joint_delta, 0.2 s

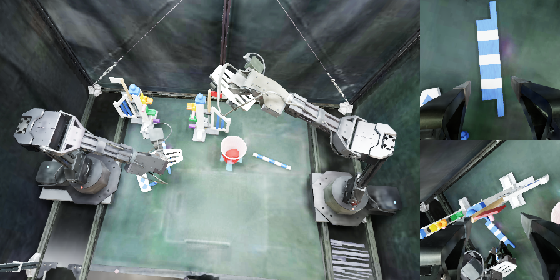R joints -21 14 -28 -16 74 102, 250 5 305, 42 31 -85, -43 -76 -49, 60. L joints 0 4 38 -149 -63 53, 103 220 61, 46 18 -87, 33 -94 -2, 50. Camera -229 14 984, 42 2 -91, 8 -100 1

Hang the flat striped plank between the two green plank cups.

R530488524454457432501 L509508506513520493501
